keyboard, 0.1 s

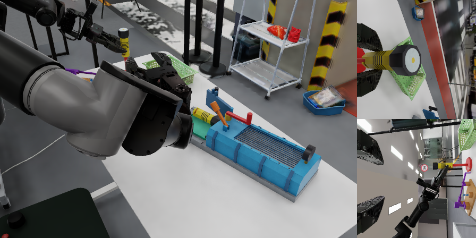R -107 411 875, -44 -9 89, -90 -1 -44, 61. L -230 591 1320, 87 50 0, 0 1 -100, 33. Camera 722, 0 59 81, 100 0 0

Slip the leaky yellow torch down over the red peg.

L> f6 s1 x33
